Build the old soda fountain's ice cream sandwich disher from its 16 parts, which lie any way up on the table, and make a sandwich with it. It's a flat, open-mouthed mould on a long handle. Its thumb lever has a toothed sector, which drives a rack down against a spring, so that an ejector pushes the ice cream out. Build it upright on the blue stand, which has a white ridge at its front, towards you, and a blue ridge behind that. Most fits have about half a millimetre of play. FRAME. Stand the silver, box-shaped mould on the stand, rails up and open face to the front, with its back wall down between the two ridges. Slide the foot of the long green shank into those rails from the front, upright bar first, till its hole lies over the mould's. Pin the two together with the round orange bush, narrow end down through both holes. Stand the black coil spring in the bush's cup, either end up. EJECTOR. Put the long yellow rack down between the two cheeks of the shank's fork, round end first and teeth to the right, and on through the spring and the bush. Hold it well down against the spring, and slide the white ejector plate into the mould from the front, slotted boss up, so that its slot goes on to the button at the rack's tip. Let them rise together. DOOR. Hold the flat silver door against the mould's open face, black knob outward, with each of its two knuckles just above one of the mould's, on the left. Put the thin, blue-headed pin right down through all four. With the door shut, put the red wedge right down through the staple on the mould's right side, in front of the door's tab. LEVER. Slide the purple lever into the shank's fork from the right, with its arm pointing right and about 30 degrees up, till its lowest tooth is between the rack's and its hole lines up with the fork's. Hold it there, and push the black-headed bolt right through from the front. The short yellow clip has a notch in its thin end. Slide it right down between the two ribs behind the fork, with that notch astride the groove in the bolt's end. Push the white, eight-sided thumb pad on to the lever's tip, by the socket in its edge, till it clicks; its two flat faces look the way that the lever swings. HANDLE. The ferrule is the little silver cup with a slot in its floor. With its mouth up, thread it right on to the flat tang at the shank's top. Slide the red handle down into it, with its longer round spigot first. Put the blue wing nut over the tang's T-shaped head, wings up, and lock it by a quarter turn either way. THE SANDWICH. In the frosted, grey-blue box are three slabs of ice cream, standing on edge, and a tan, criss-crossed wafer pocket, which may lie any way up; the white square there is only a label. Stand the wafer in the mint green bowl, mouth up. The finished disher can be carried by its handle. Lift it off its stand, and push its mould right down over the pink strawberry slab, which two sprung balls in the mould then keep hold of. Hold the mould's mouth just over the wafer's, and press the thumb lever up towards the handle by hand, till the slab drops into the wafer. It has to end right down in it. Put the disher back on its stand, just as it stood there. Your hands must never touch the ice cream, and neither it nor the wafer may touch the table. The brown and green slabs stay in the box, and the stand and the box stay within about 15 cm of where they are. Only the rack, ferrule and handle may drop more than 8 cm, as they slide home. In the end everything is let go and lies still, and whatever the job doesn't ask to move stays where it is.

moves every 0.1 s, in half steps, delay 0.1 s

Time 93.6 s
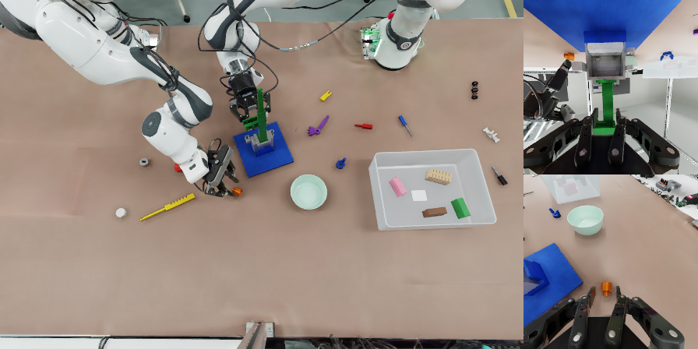C569 R465748331548585479465496406042e373621405 L489714371536500407593499536038e547630448

R495474504513508517505
R497472505513508517505
R497472505514506520506
R497472505516506521500
R496472502515506523500
